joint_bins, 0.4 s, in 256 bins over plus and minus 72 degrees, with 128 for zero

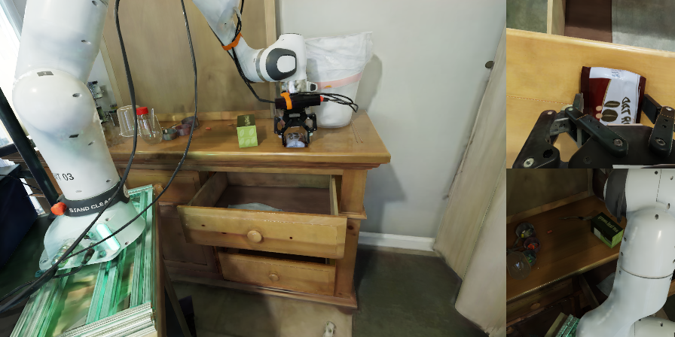R joints 22 30 -7 -111 -2 138 -46, 594 158 4, -2 -7 -100, -90 44 -1, 83. Camera 204 -574 353, 26 85 -47, 94 -34 -10

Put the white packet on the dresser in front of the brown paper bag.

128 128 128 128 128 128 128 255
